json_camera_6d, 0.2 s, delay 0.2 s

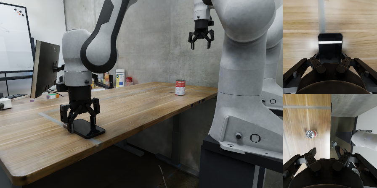R 352 -273 1069, 3 98 19, 78 10 -62, 85. L -212 119 649, 0 98 22, 66 -17 73, 77. Camera 256, 0 -98 -20
{"right": {"position": [0.352, -0.273, 1.069], "rotation": [0.631, -0.168, 0.757, 0.775, 0.102, -0.624], "gripper": 0.085}, "left": {"position": [-0.212, 0.119, 0.649], "rotation": [-0.753, -0.141, 0.643, 0.658, -0.166, 0.734], "gripper": 0.077}}

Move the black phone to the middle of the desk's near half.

{"right": {"position": [0.352, -0.273, 1.069], "rotation": [0.631, -0.168, 0.757, 0.775, 0.102, -0.624], "gripper": 0.085}, "left": {"position": [-0.207, 0.117, 0.644], "rotation": [-0.741, -0.131, 0.659, 0.672, -0.149, 0.726], "gripper": 0.036}}
